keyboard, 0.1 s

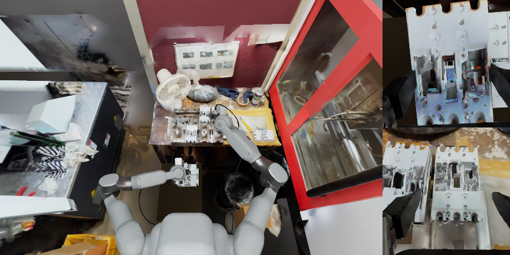R 159 1077 702, 3 76 65, 100 -2 -3, 82. L -97 1309 364, 0 97 26, 100 0 -1, 74. Camera 1229, -2 87 49, 100 2 0

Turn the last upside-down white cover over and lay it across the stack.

R> f2 x1 L> f1 x41
